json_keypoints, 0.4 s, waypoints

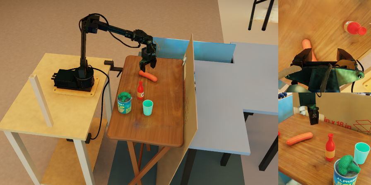R 319 40 133, -1 1 -100, -71 -70 0, 50. Camera 412 -977 974, -9 70 -71, 99 13 0
{"arm": {"points": [320.4, 39.2, 253.2, 343.8, 64.3, 133.0, 294.1, 15.3, 133.4]}}

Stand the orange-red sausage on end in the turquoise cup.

{"arm": {"points": [338.1, 93.6, 188.8, 360.0, 122.5, 69.0, 316.9, 66.6, 68.5]}}
